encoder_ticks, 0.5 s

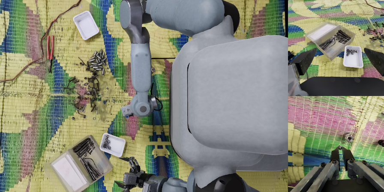R joints -26 69 -73 95 117 -14 69, 183 1 44, 0 0 -100, 28 -96 0, 9. L joints 119 -65 -40 -120 -20 10 4, 292 282 223, 79 -14 -59, -18 -98 -1, 101. Camera 174 20 1358, 0 -6 -100, -100 0 0
1757,2829,1212,3134,3377,1892,2831,9,3400,1305,1598,680,1819,2167,2092,101

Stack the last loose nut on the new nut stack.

1740,2752,1182,3204,3335,1919,2815,0,3400,1305,1598,680,1819,2167,2092,101
